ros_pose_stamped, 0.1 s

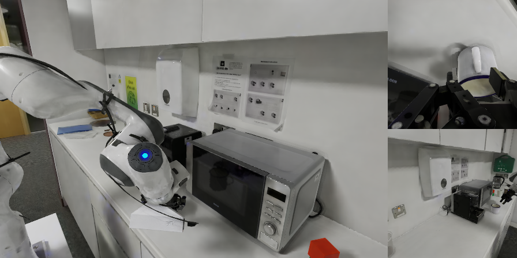R 420 -298 103, 40 39 -83, -70 71 -1, 46. Camera 97 -785 576, 63 71 -31, 75 -66 2
pose: {position: {x: 0.4201, y: -0.2985, z: 0.1033}, orientation: {x: -0.364, y: 0.886, z: 0.107, w: 0.268}}
gripper: {position: 0.0461}

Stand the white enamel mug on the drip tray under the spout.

pose: {position: {x: 0.4072, y: -0.2918, z: 0.1062}, orientation: {x: -0.396, y: 0.862, z: 0.135, w: 0.285}}
gripper: {position: 0.0545}
